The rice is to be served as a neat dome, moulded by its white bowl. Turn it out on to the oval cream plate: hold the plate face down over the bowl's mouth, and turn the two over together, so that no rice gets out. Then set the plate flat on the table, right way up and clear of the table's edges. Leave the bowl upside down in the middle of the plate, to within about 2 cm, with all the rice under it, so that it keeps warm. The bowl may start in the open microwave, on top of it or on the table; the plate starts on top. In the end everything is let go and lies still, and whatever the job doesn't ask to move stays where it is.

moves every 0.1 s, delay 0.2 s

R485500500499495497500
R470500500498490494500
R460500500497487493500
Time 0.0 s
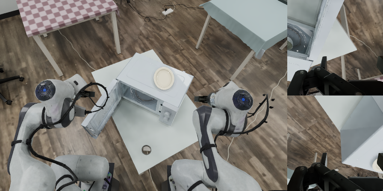C560 R585701359503588548400501505089e564657210 L424700366504587548400500508088e427657216

R452501500497484492500
R450501499496482491500
R455501499496483492500
R455501500496483491500
R454501501495482491500
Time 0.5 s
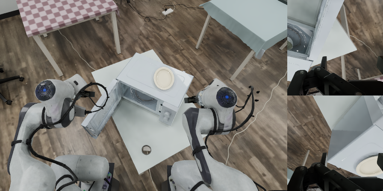C560 R570702360504588547402512487089e568656211 L424700366504587548400500508088e427657216

R459500501495484491500
R457499503495483491500
R454498504495481490500
R461498504496484492500
R459499504496483491500
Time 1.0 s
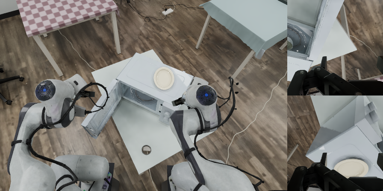C560 R556703361505589545407521469089e572654213 L424700366504587548400500508088e427657216

R457499505496481490500
R465499505496484491500
R461499507496483490500
R459500508496481488500
R468499508497485490500
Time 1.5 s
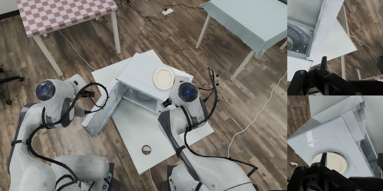C560 R540704362505590542419529448089e574648220 L424700366504587548400500508088e427657216

R466500509497483490500
R463501510497481489500
R459502512497478487500
R455503513498476486500
R456504515497475486500
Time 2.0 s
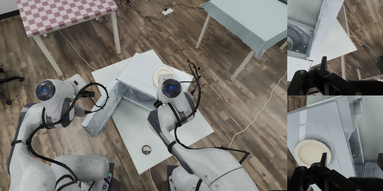C560 R529706364507591540435534433089e574643228 L424700366504587548400500508088e427657216

R457505516497475486500
R460505518497475487500
R461505518497475487500
R463506519497475487500
R464507518498476486500
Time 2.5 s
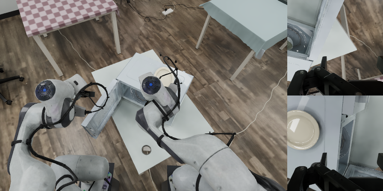C560 R514709368509592539468540414089e571636242 L424700366504587548400500508088e427657216

R466512519500476485500
R467517519501477485500
R470527519504478484500
R472533519507480483500
R480525514506486487500
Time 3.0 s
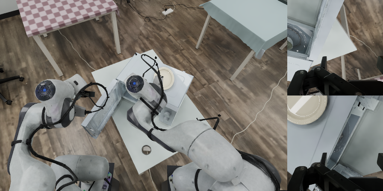C560 R504715374515590542501542409089e566632254 L424700366504587548400500508088e427657216

R482528513507488487500
R485530514509489486500
R489523513508492489500
R487530512507492488500
R487534514509491486500
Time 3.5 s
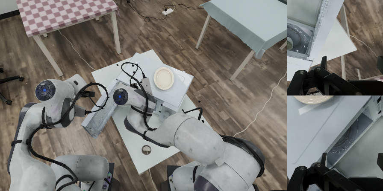C560 R498726378522583551524546415089e561631263 L424700366504587548400500508088e427657216

R489527513507493489500
R487532512507493487500
R487533515508493484500
R489525514507495487500
R486530514507495486500
